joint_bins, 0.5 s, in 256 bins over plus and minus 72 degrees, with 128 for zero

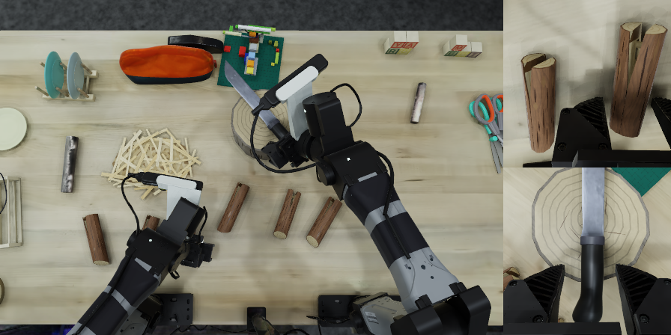R joints 21 96 75 -36 -11 -16, 397 -57 126, 43 37 -83, 65 -76 -1, 60. L joints -29 69 35 -56 0 -18, 145 168 13, 0 0 -100, -19 -98 0, 58. Camera 177 10 870, 19 0 -98, 1 -100 0

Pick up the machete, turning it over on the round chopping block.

128 128 128 128 128 128 162 128 128 128 128 128 128 157
